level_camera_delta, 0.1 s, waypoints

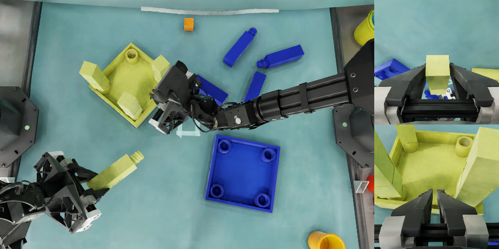R -72 629 214, -70 55 45, 54 0 84, 4. L -176 556 -7, 42 90 10, -62 21 75, 30. Camera 668, 1 98 21, 100 -1 0

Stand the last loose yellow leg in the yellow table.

R505508501499501497500 L510474510491488498486
